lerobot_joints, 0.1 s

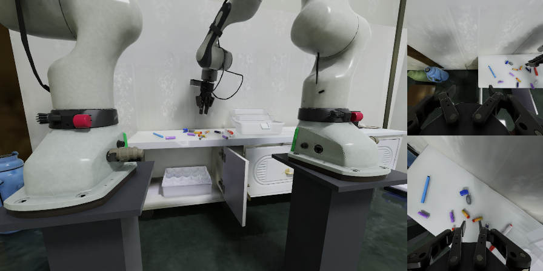R joints 18 14 6 -128 3 151 -18, 538 -60 454, 14 11 -98, 62 -79 0, 37. L joints 5 -65 6 -162 2 125 7, 346 364 721, 48 1 -88, 1 -100 0, 88. Camera -405 121 498, 96 -19 -19, -19 -98 0
{"right_j1.pos": 17.9, "right_j2.pos": 14.3, "right_j3.pos": 5.6, "right_j4.pos": -128.1, "right_j5.pos": 3.2, "right_j6.pos": 151.4, "right_j7.pos": -17.5, "right_grip.pos": 42, "left_j1.pos": 4.9, "left_j2.pos": -65.0, "left_j3.pos": 6.0, "left_j4.pos": -162.1, "left_j5.pos": 2.5, "left_j6.pos": 125.0, "left_j7.pos": 7.0, "left_grip.pos": 100}

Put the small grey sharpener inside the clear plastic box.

{"right_j1.pos": 20.0, "right_j2.pos": 26.7, "right_j3.pos": 6.1, "right_j4.pos": -116.3, "right_j5.pos": 0.8, "right_j6.pos": 151.6, "right_j7.pos": -19.1, "right_grip.pos": 42, "left_j1.pos": 4.9, "left_j2.pos": -65.0, "left_j3.pos": 6.0, "left_j4.pos": -162.1, "left_j5.pos": 2.5, "left_j6.pos": 125.0, "left_j7.pos": 7.0, "left_grip.pos": 100}
